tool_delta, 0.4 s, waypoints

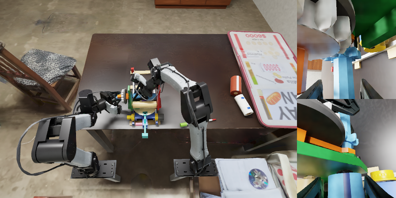R -57 713 443, -76 61 -24, -1 36 93, 47. L -152 725 445, 70 30 65, 2 90 -44, 42. Camera 843, 1 86 51, 100 -2 0

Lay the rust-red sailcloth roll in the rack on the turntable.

R495505492498499501499 L498500493500499500501
